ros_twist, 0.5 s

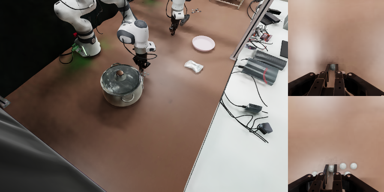R 446 -492 25, 0 0 -100, 100 -3 0, 15. L 463 -1 27, 1 0 -100, -7 -100 0, 15. Camera 857 -1143 855, -28 47 -84, 85 52 0

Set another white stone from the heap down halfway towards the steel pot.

right_twist: {linear: {x: -0.001, y: 0.001, z: 0.000}, angular: {x: 0.00, y: 0.00, z: 0.00}}
right_gripper: {position: 0.000}
left_twist: {linear: {x: 0.000, y: 0.000, z: 0.000}, angular: {x: 0.00, y: 0.00, z: 0.00}}
left_gripper: {position: 0.000}
